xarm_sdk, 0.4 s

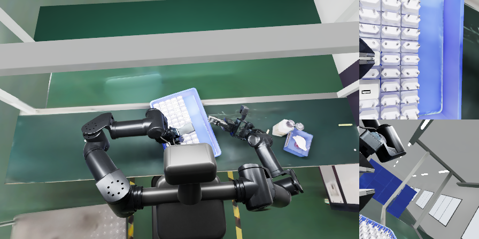R 350 -159 230, 31 92 24, 61 0 -79, 24. L 281 7 125, 10 -36 -93, -96 -26 0, 4. Camera 35 22 1250, 31 -1 -95, -7 -100 -1
right.set_servo_cartesian([350.4, -159.3, 229.8, -73.2, -34.3, -28.0])
right.set_gripper_position(191)
left.set_servo_cartesian([281.1, 7.4, 125.0, -179.7, -21.7, -74.9])
left.set_gripper_position(33)

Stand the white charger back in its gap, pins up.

right.set_servo_cartesian([350.4, -159.2, 229.7, -73.2, -34.3, -27.9])
right.set_gripper_position(182)
left.set_servo_cartesian([280.3, 7.6, 113.1, -179.8, -21.6, -74.8])
left.set_gripper_position(0)
